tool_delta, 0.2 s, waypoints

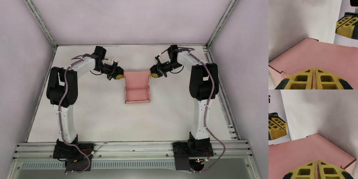R 93 753 528, -85 51 -10, 52 86 0, 0. L -59 742 512, 87 49 -5, 49 -87 4, 0. Camera 852, 0 87 49, 100 0 0

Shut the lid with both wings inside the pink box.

R493492505505498499500 L502500507498498501500
